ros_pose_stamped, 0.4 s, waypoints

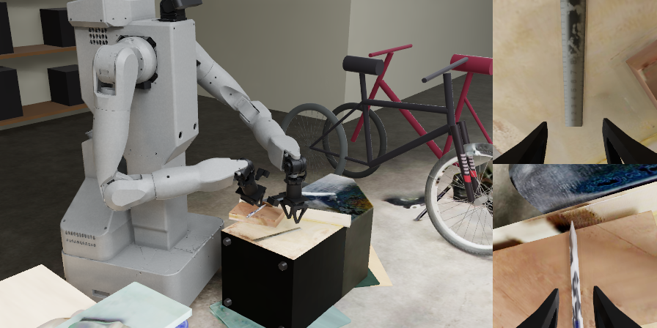R 367 106 68, 8 52 -85, 96 -27 -8, 29. L 526 64 52, 0 -1 -100, -77 64 -1, 46. Camera 984 -1645 908, -33 88 -34, 94 35 0
right_pose: {position: {x: 0.3674, y: 0.1058, z: 0.0680}, orientation: {x: -0.773, y: -0.571, z: -0.195, w: 0.195}}
right_gripper: {position: 0.0287}
left_pose: {position: {x: 0.5263, y: 0.0644, z: 0.0516}, orientation: {x: 0.425, y: -0.905, z: 0.003, w: 0.000}}
left_gripper: {position: 0.0465}

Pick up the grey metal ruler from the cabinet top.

right_pose: {position: {x: 0.3651, y: 0.0612, z: 0.0922}, orientation: {x: -0.790, y: -0.526, z: -0.246, w: 0.197}}
right_gripper: {position: 0.0338}
left_pose: {position: {x: 0.5289, y: 0.0637, z: 0.0262}, orientation: {x: 0.425, y: -0.905, z: 0.002, w: 0.001}}
left_gripper: {position: 0.0322}
